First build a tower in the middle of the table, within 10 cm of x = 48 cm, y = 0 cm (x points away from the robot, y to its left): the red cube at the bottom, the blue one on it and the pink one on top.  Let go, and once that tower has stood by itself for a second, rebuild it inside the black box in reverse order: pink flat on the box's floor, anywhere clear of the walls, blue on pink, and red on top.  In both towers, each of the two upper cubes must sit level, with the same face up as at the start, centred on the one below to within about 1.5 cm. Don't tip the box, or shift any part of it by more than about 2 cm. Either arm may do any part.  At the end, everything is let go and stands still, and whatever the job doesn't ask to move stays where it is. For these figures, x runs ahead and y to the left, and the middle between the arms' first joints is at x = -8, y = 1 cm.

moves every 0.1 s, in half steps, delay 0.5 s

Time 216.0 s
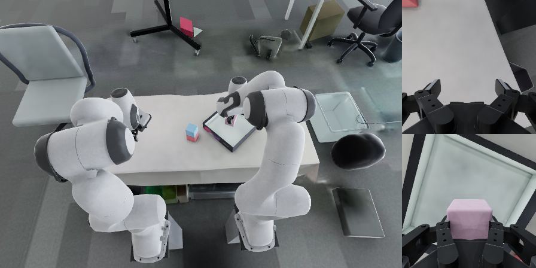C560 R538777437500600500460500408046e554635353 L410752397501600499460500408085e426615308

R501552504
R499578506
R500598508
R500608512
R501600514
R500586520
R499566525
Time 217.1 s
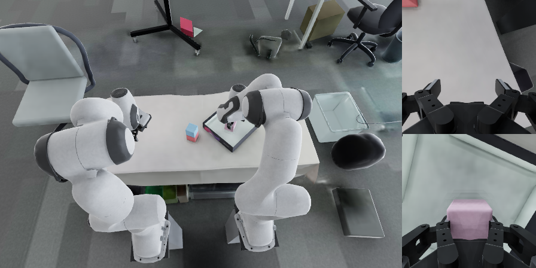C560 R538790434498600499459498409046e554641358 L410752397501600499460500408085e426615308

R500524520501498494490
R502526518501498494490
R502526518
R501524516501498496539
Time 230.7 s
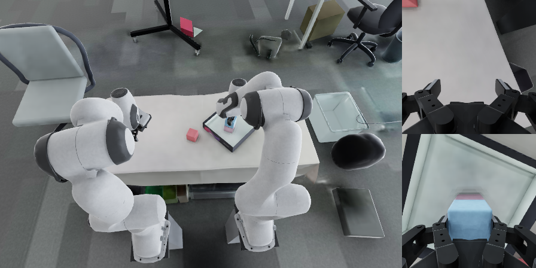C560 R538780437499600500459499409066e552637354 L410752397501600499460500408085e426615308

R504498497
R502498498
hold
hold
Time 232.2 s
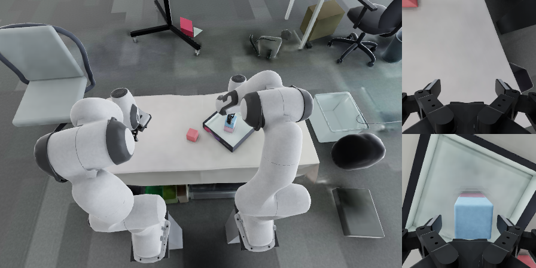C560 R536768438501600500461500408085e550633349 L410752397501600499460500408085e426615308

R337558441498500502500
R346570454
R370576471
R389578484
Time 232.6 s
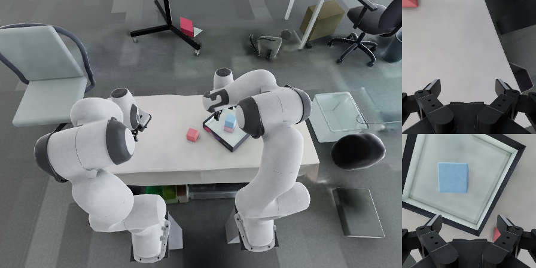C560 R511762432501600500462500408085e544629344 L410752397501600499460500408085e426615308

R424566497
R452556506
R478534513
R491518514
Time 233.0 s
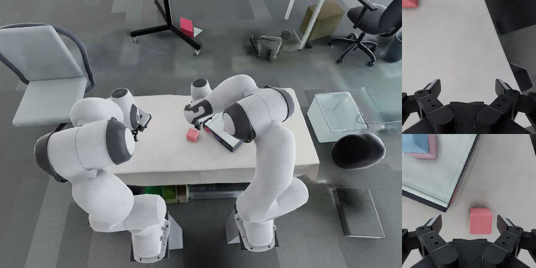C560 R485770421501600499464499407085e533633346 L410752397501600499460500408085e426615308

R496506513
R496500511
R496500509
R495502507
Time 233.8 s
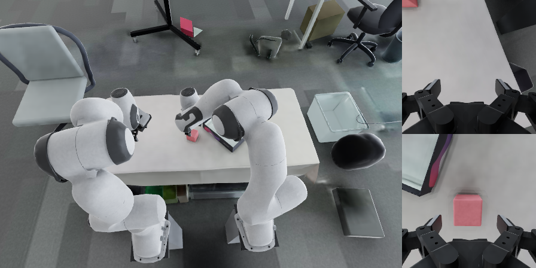C560 R477778420501600499463499407085e528639350 L410752397501600499460500408085e426615308

hold
hold
hold
hold
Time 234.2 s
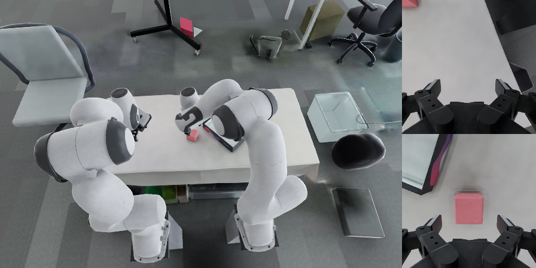C560 R477778421500600500462500407085e528639350 L410752397501600499460500408085e426615308

hold
R498512502
R498526500
R496558501
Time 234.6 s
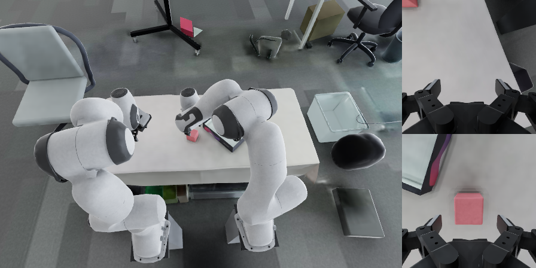C560 R477779421500600500462500408085e528640351 L410752397501600499460500408085e426615308

R496586501
R498596502
R499594504
R497572507
R495546507
R493520507
R495502507
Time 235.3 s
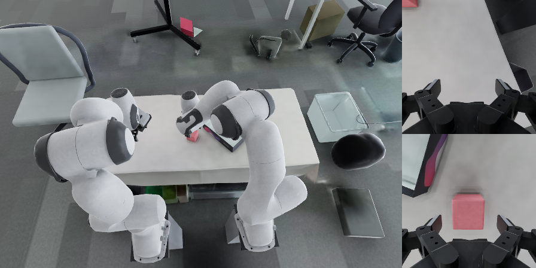C560 R477788420499600499462499408085e527644354 L410752397501600499460500408085e426615308

R495494505
R496492503
R498494500
R500494500
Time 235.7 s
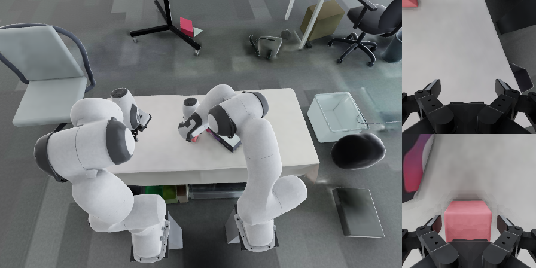C560 R477798420499600498462498408085e525651358 L410752397501600499460500408085e426615308

R500494500503500495460
R500494498502500498460
R502494498502500498460
R502494498500500500460
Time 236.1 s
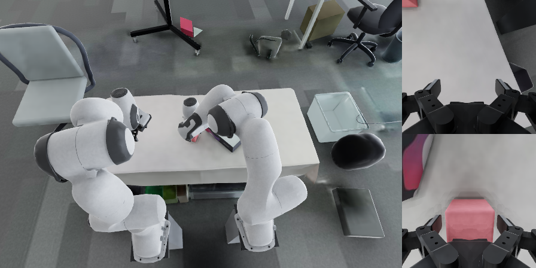C560 R476798421499600499462498408085e524651359 L410752397501600499460500408085e426615308

R504494499500500500460
R504494499500500500460
R504494499500500500460
R504494499500500500460
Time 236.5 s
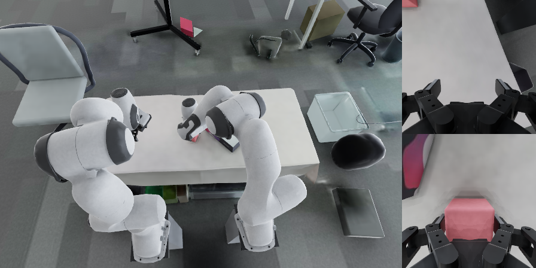C560 R476798421500600500462500407052e523651358 L410752397501600499460500408085e426615308

R504496497
R503498495
R503498493
R503500493
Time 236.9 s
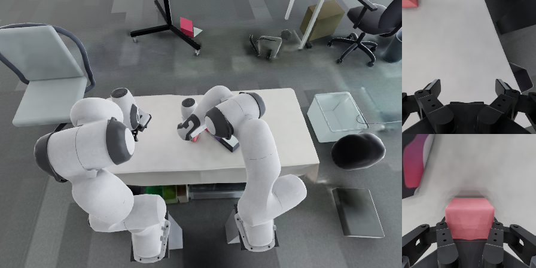C560 R476798421500600500462500408046e523651358 L410752397501600499460500408085e426615308

R503486493
R501472496
R502434498
R504400497
R527364501
R545342501
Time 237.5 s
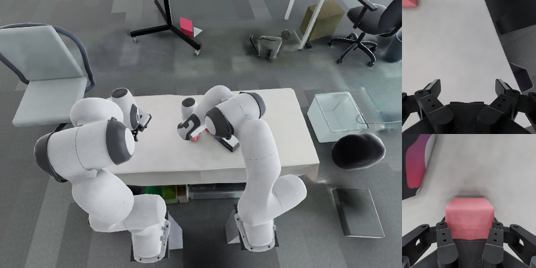C560 R476797421500600500462501408046e523650357 L410752397501600499460500408085e426615308

R583346506
R610360510495500505490
R634390516493500506490
R647416519493500506490
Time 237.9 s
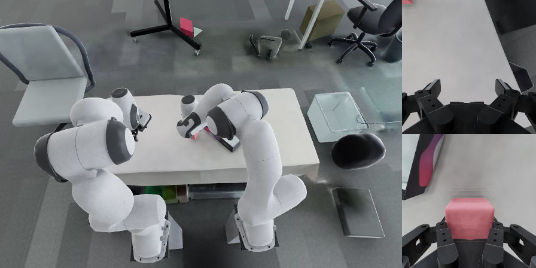C560 R477787423501600502462502408046e526644353 L410752397501600499460500408085e426615308

R649442523493500507490
R650458525493500507490
R644476528495500507490
R638486529495500507490
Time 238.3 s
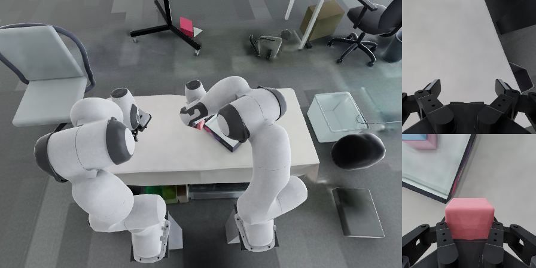C560 R492764427503600503461504408046e535631344 L410752397501600499460500408085e426615308

R615498526495500507490
R594508522495498507490
R556514515497498507490
R527520511497498507490
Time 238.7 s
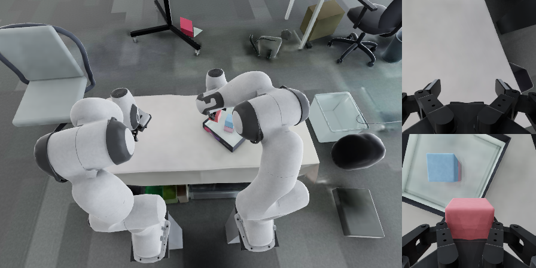C560 R520755433503600502460503409046e545626340 L410752397501600499460500408085e426615308

R502520508497498507490
R489520508497498507490
R485518509497496507490
R486518511498496509490
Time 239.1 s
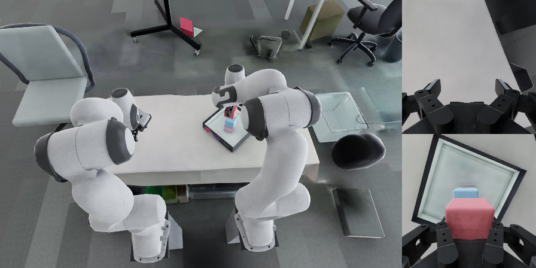C560 R538755436503600501459502409046e550625340 L410752397501600499460500408085e426615308

R486518511498498509490
R486518511498498509490
R488516511499498506490
R491512514
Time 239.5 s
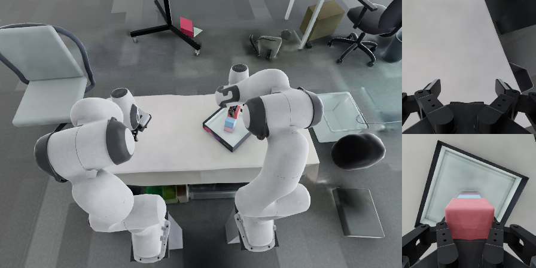C560 R538756435503600501459502409046e551625340 L410752397501600499460500408085e426615308

R493506516
R494502511
R497498507
hold
R502496500
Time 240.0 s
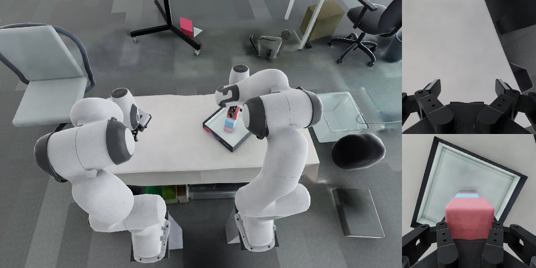C560 R537758436500600499460500408046e550626341 L410752397501600499460500408085e426615308

R504498497
R504498497
R502498498
R501498496
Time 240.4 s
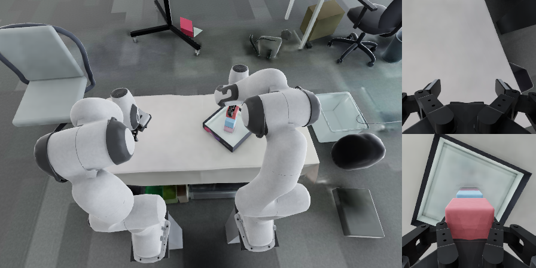C560 R537758437500600500460500408046e550627342 L410752397501600499460500408085e426615308

R499498496
R499498496
R501498496
R501498496
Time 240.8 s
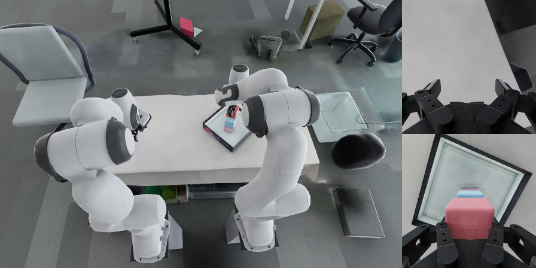C560 R537758437500600500460500408046e551627342 L410752397501600499460500408085e426615308

R501498496
R499508496
R499518496
R499536496
R498552498
R498558500
R498560502
R499548504
R499534506
R499520506
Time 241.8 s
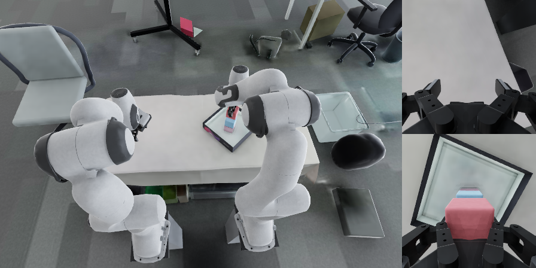C560 R537760436499600500460500408046e551627343 L410752397501600499460500408085e426615308

R500510508
R500506508
R500506508
R500506508
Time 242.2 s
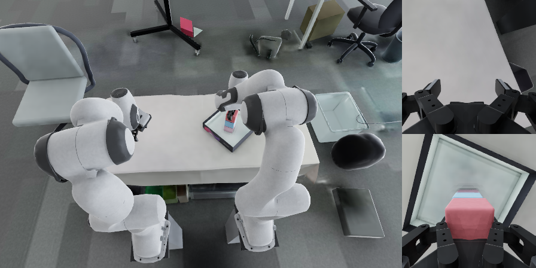C560 R536767436499600500460499408046e550630346 L410752397501600499460500408085e426615308

R502506508
R502506508
R501506506
R501506506500500498539
R501504504500500498539
R502500502500500498539
R502498500500500498530
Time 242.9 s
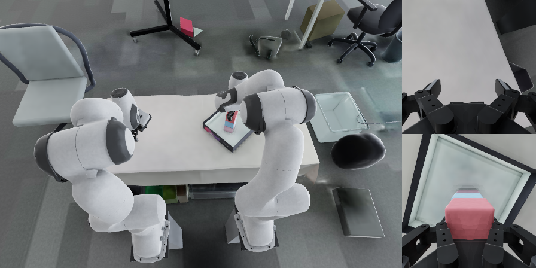C560 R536768436499600500460500408046e550631347 L410752397501600499460500408085e426615308

R502498498500500498518
R502498498500500498506
R502498498
R502498498
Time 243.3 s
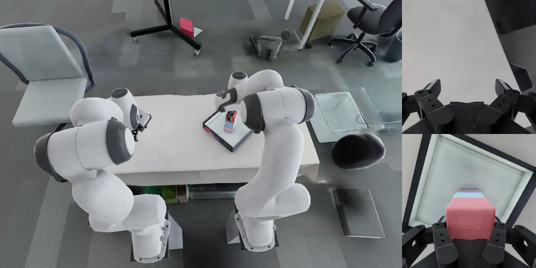C560 R536769437499600500460500408067e550631348 L410752397501600499460500408085e426615308

R502498498
R502498498
R502498498
R501498496
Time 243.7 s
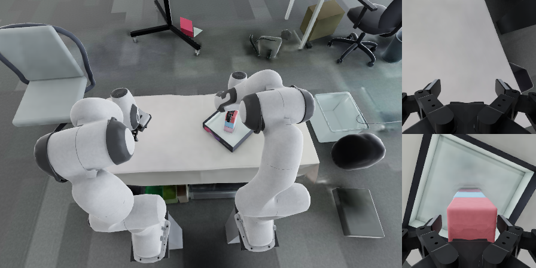C560 R536769437499600500460500408085e550631348 L410752397501600499460500408085e426615308

R501498496
R501482496
R501466496
R501422496
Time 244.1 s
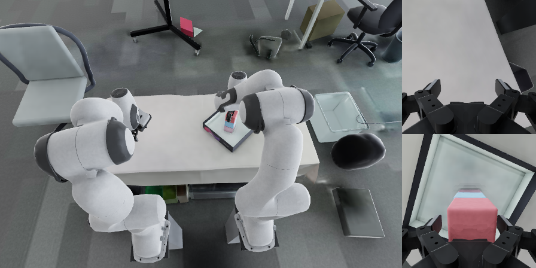C560 R536769437500600500460500408085e550631348 L410752397501600499460500408085e426615308

R501382496
R499358494
R498352490
R497382486
R495416485
R495456485
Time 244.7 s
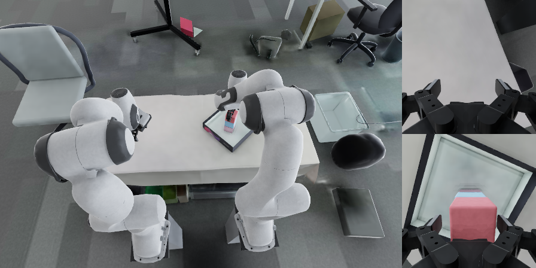C560 R537761438500600499460499408085e550628344 L410752397501600499460500408085e426615308

R493484485
R493498487
R491500487
R491500487
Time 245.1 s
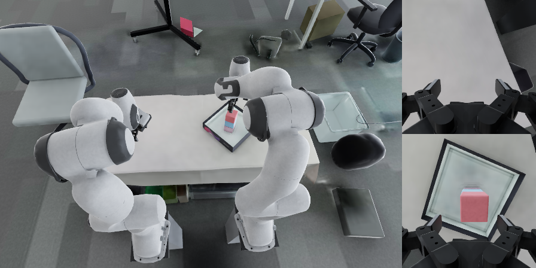C560 R537744439501600501460501409085e551623337 L410752397501600499460500408085e426615308

R491500487
R492500489
R492498489
R493496493
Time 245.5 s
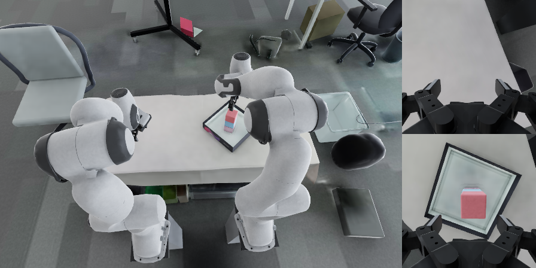C560 R537742438501600500460501409085e551622335 L410752397501600499460500408085e426615308

R495496495
R497494496
R499494496
R502496498
R502498500
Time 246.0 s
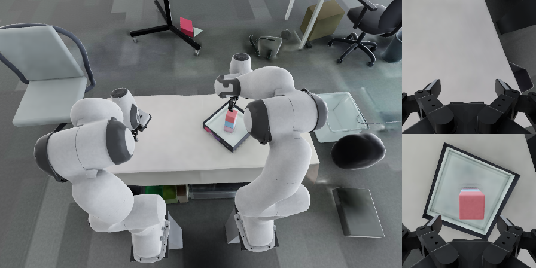C560 R537743437501600500459500409085e551622335 L410752397501600499460500408085e426615308

R502500500
hold
hold
hold
